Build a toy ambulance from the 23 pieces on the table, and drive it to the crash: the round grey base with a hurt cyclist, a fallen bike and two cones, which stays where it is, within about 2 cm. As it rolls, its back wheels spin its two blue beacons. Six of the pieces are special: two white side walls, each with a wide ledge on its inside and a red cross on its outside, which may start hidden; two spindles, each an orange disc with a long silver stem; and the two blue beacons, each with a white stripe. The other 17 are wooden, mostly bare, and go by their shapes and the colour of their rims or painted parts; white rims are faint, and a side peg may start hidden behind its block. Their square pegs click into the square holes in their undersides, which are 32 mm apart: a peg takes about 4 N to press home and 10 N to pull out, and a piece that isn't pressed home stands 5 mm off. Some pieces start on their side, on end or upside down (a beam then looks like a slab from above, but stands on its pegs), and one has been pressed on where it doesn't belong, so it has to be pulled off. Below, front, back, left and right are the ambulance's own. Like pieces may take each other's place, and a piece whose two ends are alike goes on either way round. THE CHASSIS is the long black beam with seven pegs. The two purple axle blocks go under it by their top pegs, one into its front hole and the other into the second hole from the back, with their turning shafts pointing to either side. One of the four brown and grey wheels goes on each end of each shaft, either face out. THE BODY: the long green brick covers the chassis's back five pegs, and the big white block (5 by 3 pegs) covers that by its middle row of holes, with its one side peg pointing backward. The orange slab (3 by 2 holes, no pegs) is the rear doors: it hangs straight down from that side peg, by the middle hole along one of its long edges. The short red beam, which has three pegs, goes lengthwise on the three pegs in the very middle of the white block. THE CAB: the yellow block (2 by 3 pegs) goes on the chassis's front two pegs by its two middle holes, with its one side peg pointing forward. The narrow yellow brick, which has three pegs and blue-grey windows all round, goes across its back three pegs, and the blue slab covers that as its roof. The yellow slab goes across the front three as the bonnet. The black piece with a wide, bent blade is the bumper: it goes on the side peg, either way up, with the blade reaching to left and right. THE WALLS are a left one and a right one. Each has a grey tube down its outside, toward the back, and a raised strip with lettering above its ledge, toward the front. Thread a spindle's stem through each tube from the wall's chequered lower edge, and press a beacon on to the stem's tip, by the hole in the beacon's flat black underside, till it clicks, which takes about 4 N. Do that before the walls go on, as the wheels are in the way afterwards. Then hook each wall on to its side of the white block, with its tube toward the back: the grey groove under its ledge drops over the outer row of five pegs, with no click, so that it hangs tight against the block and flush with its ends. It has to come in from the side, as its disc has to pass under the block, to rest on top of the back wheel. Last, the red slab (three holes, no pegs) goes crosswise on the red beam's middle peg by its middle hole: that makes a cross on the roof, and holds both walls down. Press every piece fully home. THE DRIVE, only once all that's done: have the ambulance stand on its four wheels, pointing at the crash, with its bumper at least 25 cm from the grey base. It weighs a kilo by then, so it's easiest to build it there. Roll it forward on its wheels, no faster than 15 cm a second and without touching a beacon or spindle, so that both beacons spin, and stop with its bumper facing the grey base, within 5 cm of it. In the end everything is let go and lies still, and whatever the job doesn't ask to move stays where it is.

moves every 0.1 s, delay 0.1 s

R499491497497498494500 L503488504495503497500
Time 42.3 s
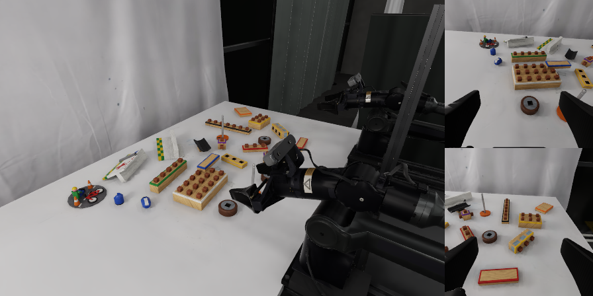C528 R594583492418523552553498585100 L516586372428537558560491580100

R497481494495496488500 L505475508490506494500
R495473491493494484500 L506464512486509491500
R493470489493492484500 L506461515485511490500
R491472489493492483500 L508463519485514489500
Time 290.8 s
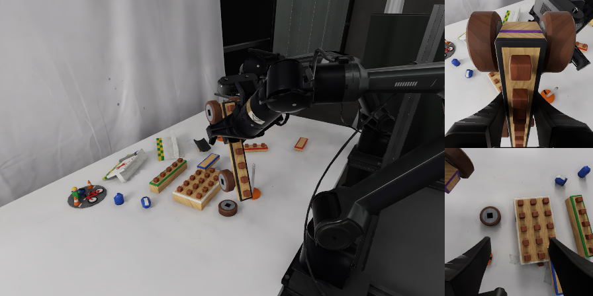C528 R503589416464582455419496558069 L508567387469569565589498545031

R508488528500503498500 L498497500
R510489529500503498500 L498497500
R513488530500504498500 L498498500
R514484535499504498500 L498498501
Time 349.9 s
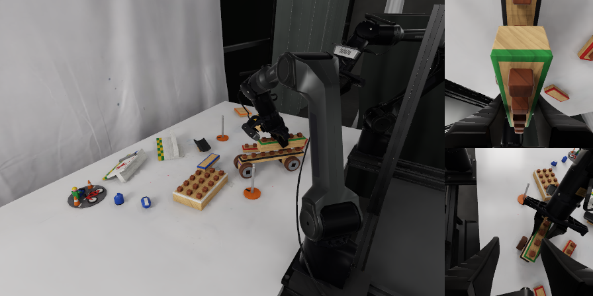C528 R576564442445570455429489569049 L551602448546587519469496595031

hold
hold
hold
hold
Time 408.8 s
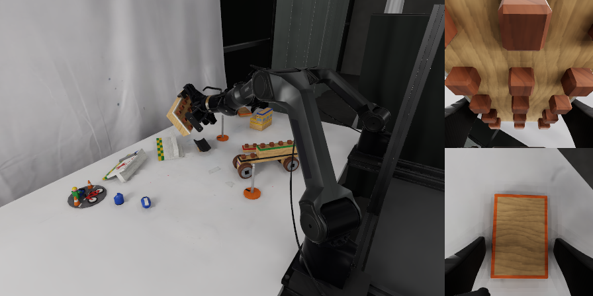C528 R529626577487587548596499528082 L472583482437529572447416487095

R500502500
R500502499501500501500
R501502499
R501502499
R501498499
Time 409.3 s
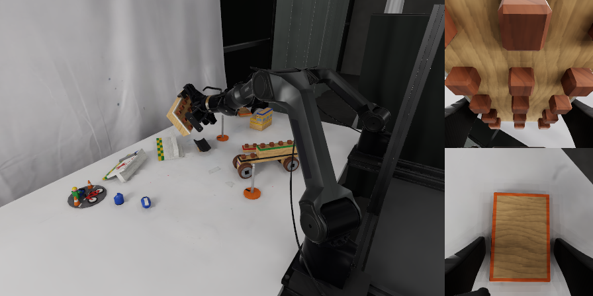C528 R529627577486587548596500528082 L472583482437529572447416487095

R501497499
R500498499
hold
hold
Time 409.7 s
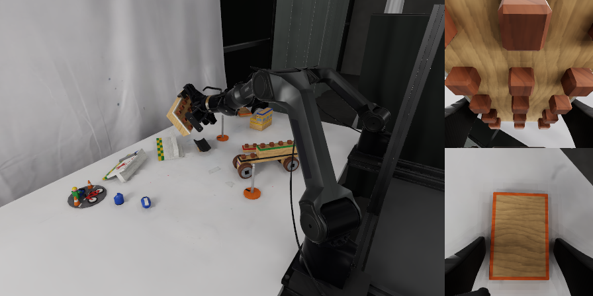C528 R529627577486587548596500528082 L472583482437529572447416487095

hold
R500499500500500500460
R500500500500500500460
R500500499500500500460
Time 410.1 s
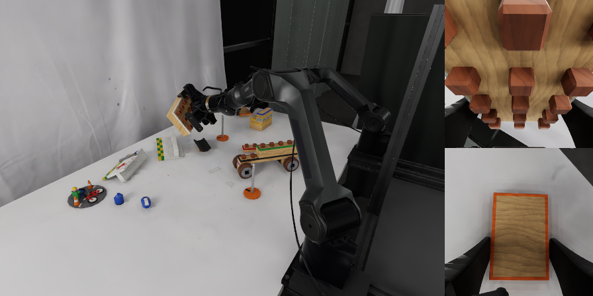C528 R529626577486586548596500528063 L472583482437529572447416487095

R500500500500500500460
R500500500500500500460
R500500500500500500460
hold
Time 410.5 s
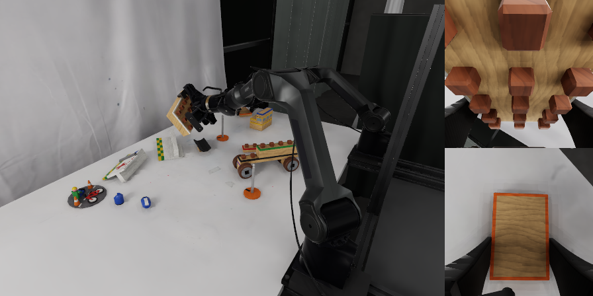C528 R529626577486586548596500528063 L472583482437529572447416487095

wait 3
R500488500 L492501488498501495490
R500476500 L484501476496501490490
R501475500 L483501475496501490490
R491472490498496502490 L483504471496501488490
R482472479496493503490 L488509470495503486490
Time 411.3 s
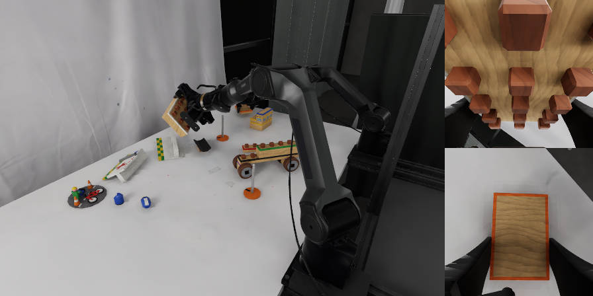C528 R529621577486586549596499528063 L468582476441536572439421490095

R477474472495491504490 L494513470494504484490
R473477466494488505490 L496512469496504484490
R470481461493487505490 L497509468498504485490
R471485459492486505490 L497507468500504485490
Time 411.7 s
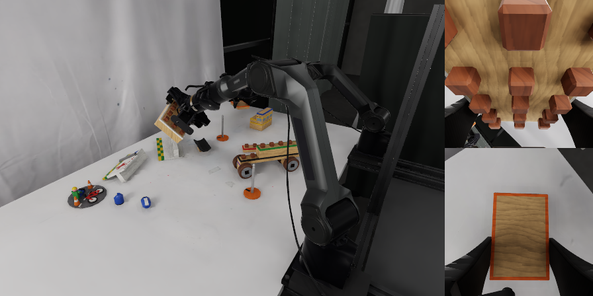C528 R524614570479588543593505536063 L466584468450547573429430496095

R480492468493489503490 L498505477501504490490
R480492468493489504490 L501505478502504489490
R479492464493488504490 L505505477501505487490
R476491459492486505490 L507505473502506485490
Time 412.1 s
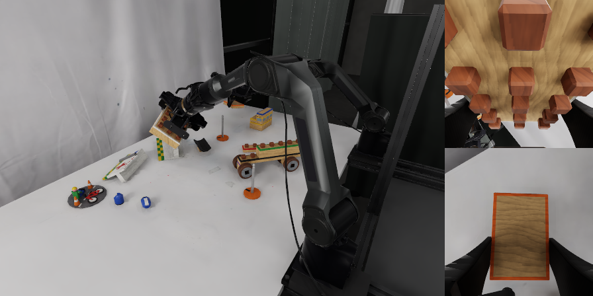C528 R516610559469589533587513547063 L465585458459552575420440498095

R482493468494490503490 L506504480502505488490
R481492466494489504490 L508504479502505488490
R480491463493488504490 L510503478503506487490
R477488458493486505490 L512503473504507484490
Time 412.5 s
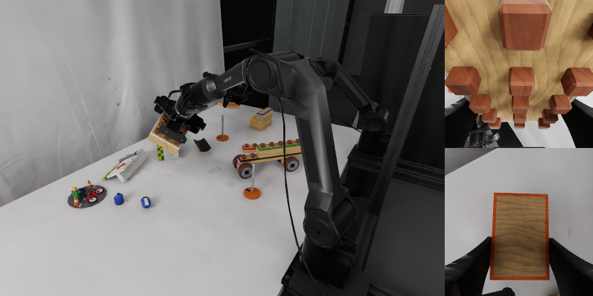C528 R510608550462589524581520556063 L466585450468555577414449501095

R477486455492485506490 L514501472506508483490
R476484453493484507490 L515500473507507484490
R477484452493484508490 L517498474508507484490
R478485452493484508490 L518497476509507485490
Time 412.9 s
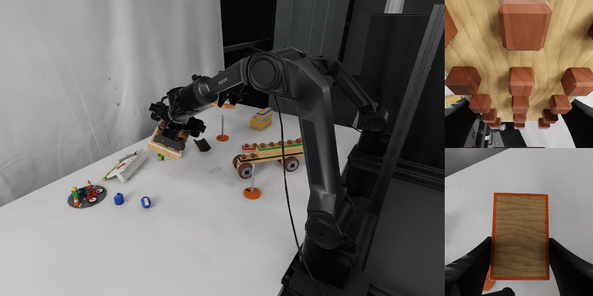C528 R503603537453588511570529565063 L468585441481556581408462504095

R479485453493485508490 L519497477510506484490
R478484454494485509490 L520497478511506485490
R479483454494486509490 L516497486509504488490
R480482453494486510490 L511497495506503492490
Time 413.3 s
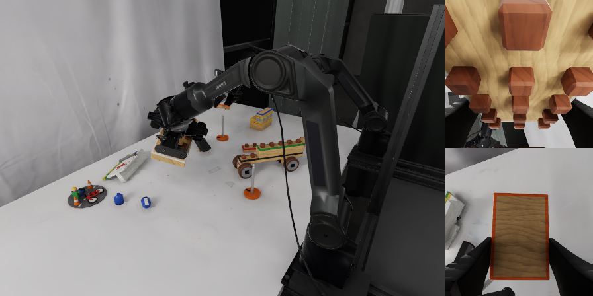C528 R497599523446584498557539572063 L472585433491551585404474506095

R480481453494486510490 L508496500504502495490
R486486467496490508490 L507497502504502496490
R487485467496490508490 L506497502504502496490
R486484462495489509490 L506498501504502495490
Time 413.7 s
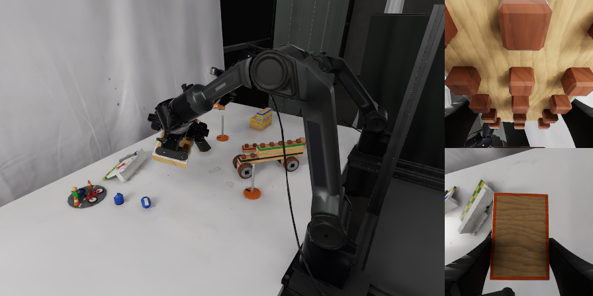C528 R493595511441579487545546576063 L473584433492550586404474506095

R484481457494488511490 L505499501503501496490
R487484467495491509490 L503501500502501497490
R488483465495491509490 L501502500
R488482462495491510490
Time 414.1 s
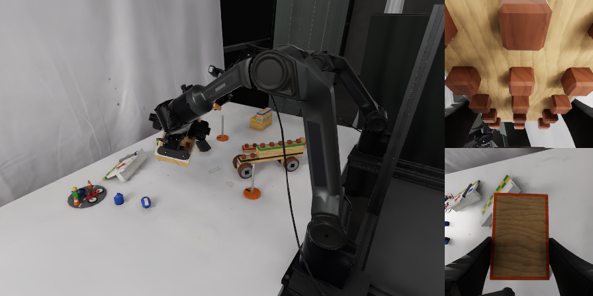C528 R489591501436573477533554578063 L474583433495548588403477507095

R488479457494490512490 L500503500
R490483468495492509490 L500503500
R490482465495492510490 L500502500
R490481461494492511490
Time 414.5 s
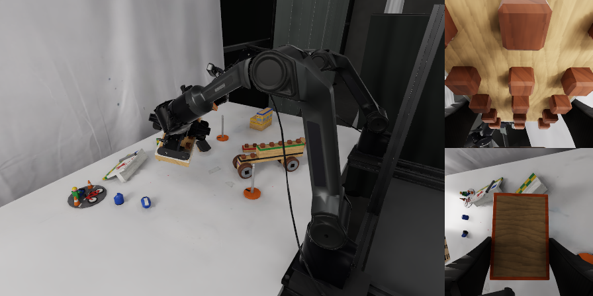C528 R486587490432566467522560577063 L474583433495548588403477507095

R490479456494491512490
R492482466495493510490
R493482464494493510490
R493481460493493511490
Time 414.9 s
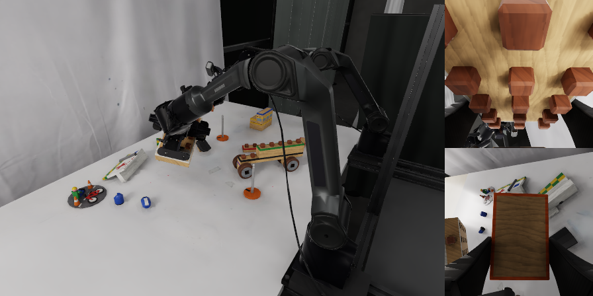C528 R484583480429558460511565575063 L474583433495548588403478507095

R493480457492492513490
R494483467494494510490
R495485463493495510490
R497487460493495510490
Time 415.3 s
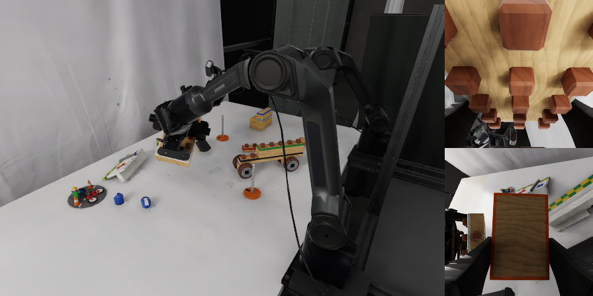C528 R483578468427547451498571570063 L474583433495548588403478507095

R497488460492495510490
R497488465493496509490
R497493470494497507490
R497497476496498505490
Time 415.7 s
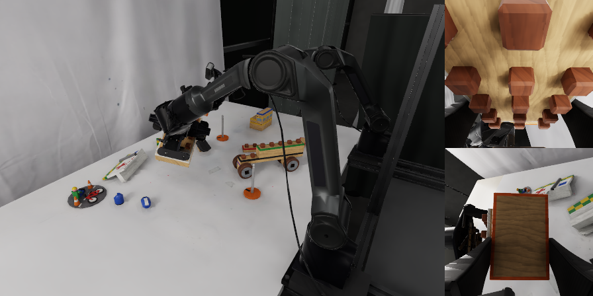C528 R482577457426538445490575565063 L474583433495548588403478507095

R497499481497499503490
R497500484498499502490
R498501486498499502490
R498502487498499502490
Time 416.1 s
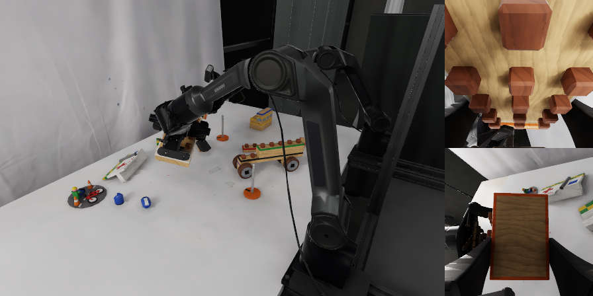C528 R481577453425536445489576564063 L474583433495548588403478507095

R498502487498499502490
R498502488497499501490
R498503488497499501490
R499503491
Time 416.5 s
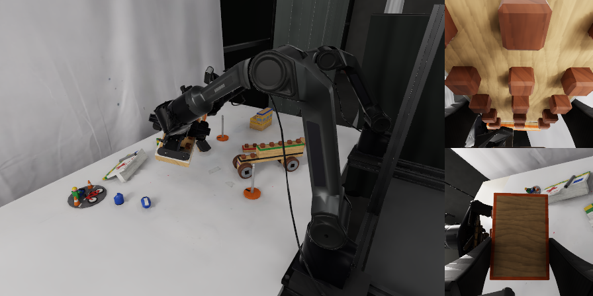C528 R481577450425535444488576564063 L474583433495548588403478507095

R499503493
R499503495
R499502496
R499502496
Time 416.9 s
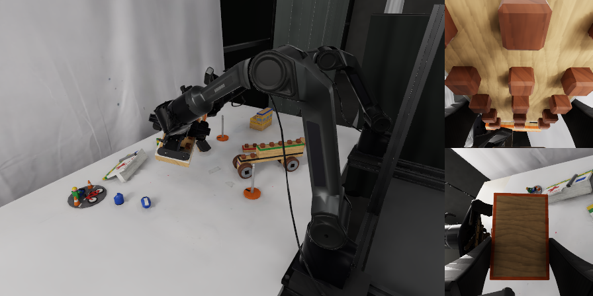C528 R481578449425534444488576563063 L474583433495548588403478507095

R499502496
R499502496
R500502497
R500501498
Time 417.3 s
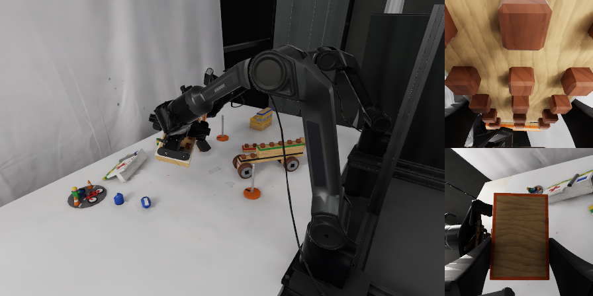C528 R481578449425533443487577562063 L474583433495548588403478507095

hold
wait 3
R499501495
R496503491
R496503491
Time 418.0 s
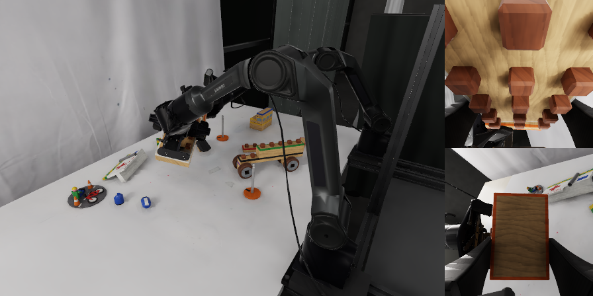C528 R481579448425533443487577562063 L474583433495548588403478507095

R496502492
R496499495
R496500495
R494502496
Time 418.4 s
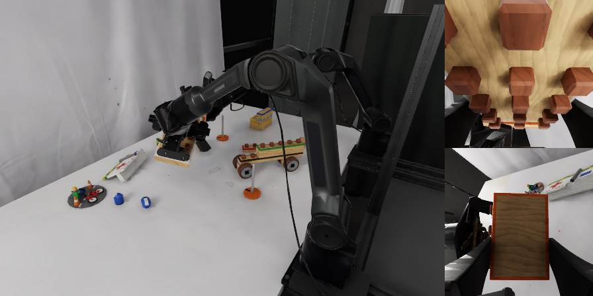C528 R480580446425533443488578562063 L474583433495548588403478506095

R491504497
R489505500
R489506501 L501499502
R491506501 L502499502
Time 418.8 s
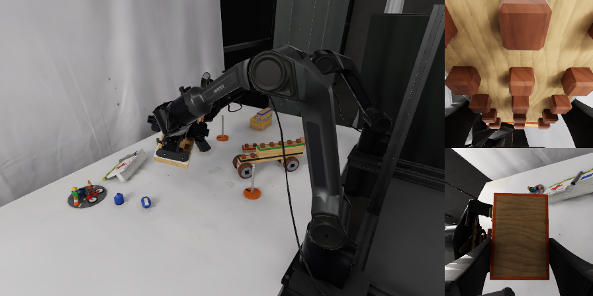C528 R477581446424532443486578561063 L473584432494548588403478505095

R495506501 L502498502
R497505501 L502498502
R498504501499497497490 L503497502
R498504500496493495490 L503497502
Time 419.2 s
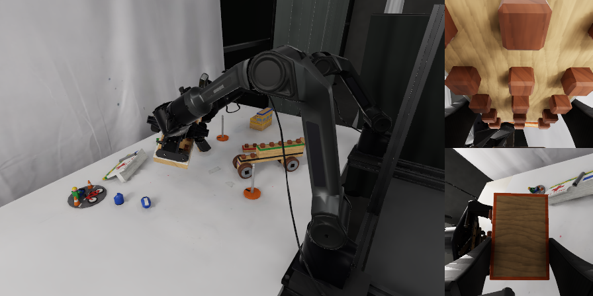C528 R476581445425532442486578561063 L472584432493548587403478505095

R500503502493490494490 L503498503
R501503504492489494490 L504498503
R503501504495493496490 L503498502
R503500503498497497490 L503498502
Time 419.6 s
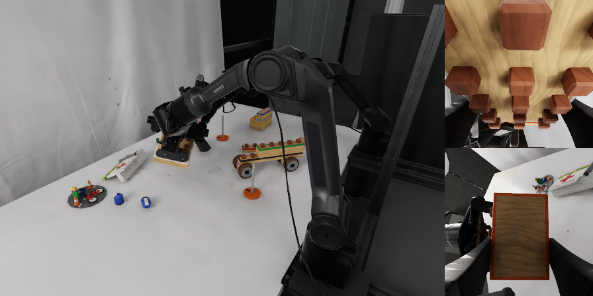C528 R477581445433530432484583553063 L473584432494548587403478505095

R503500502 L501498501
R503499500
R503499501
R502500501
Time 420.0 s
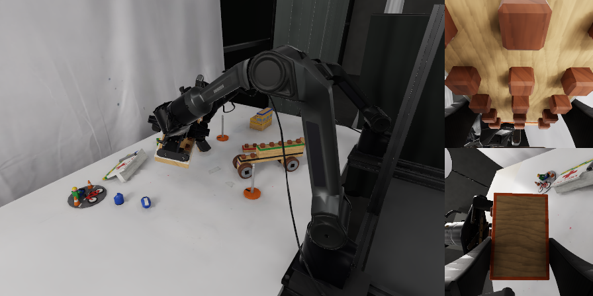C528 R478581445435530430484585551063 L474584433495548588403479506095

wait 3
R502506492502498499490 L500496501501500500490
R503510483502496497490 L502493503502501500490
R505513481502496497490 L504490505503501500490
R506516478502495496490 L505486507504502500490
